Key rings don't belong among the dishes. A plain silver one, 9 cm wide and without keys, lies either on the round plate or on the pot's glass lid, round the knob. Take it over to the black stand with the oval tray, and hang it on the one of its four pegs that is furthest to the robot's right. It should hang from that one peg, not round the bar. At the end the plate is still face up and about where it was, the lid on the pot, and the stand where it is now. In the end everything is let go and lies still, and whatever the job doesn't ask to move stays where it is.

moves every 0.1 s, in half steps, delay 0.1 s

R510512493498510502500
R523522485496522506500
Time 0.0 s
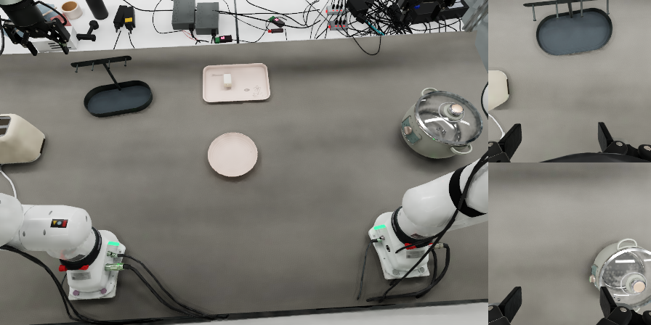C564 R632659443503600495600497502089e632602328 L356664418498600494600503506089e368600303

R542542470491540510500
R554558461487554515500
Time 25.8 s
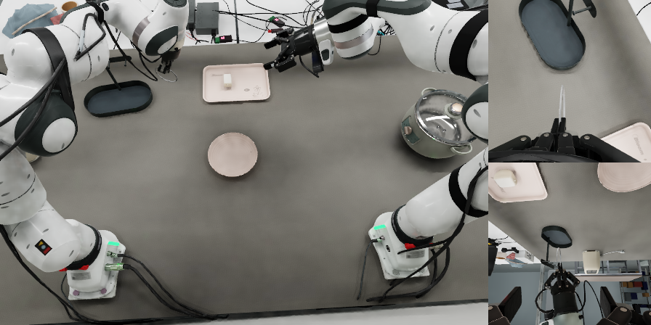C564 R513680431413550506493500400089e620603329 L424709446463592516524493597004e396614331

L383514546493444550496
L369518549493446548496
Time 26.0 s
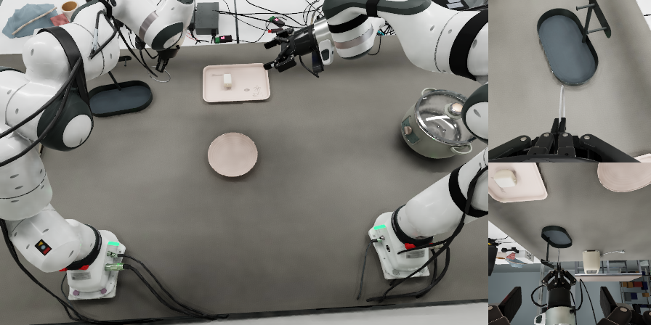C564 R513680431413550506493500400089e620603329 L416711448453588507511498599004e400619337

L359524552493450546496
L363528552496464534496
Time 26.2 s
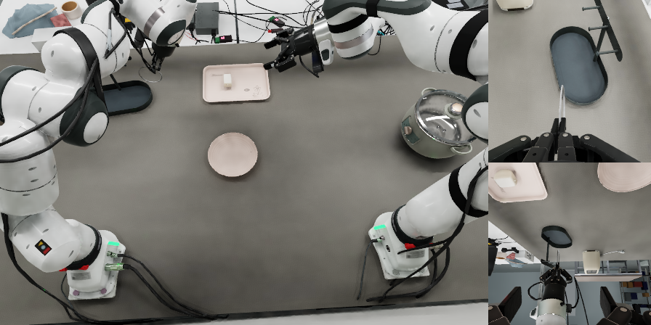C564 R513680431413550506493500400089e620603329 L408713450444583499499501600004e403626343

L369530551499476524496
L388524540501486514496
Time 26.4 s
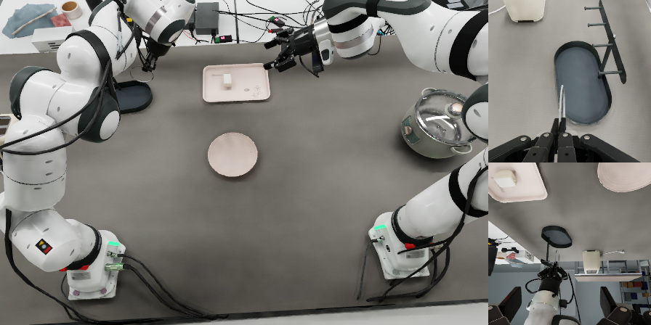C564 R513680431413550506493500400089e620603329 L399717455440579494492501600004e404631348

L402512527501492510496
L427500520502496508496
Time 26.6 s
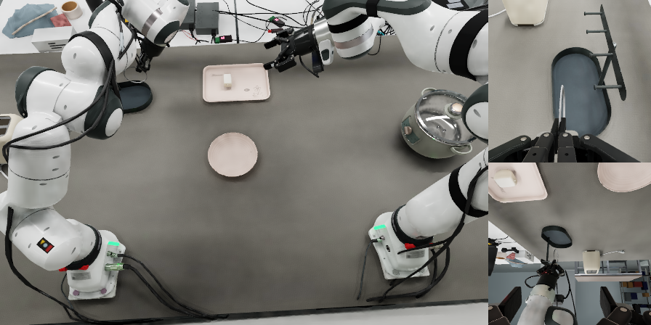C564 R513680431413550506493500400089e620603329 L392720457439579492489501599004e402633350

L443494513502498508496
L460492508500500508496
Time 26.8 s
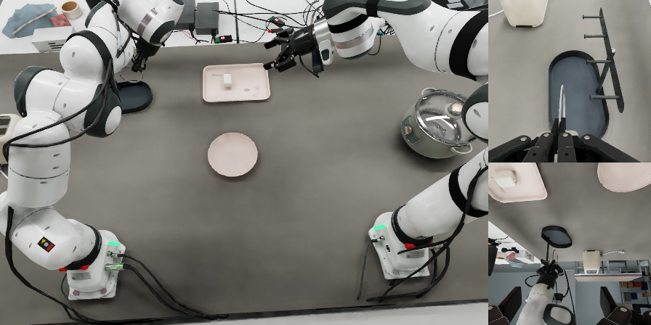C564 R513680431413550506493500400089e620603329 L389720458439579492488501599004e402634351

L468492504500502508496
L470492502500502508496
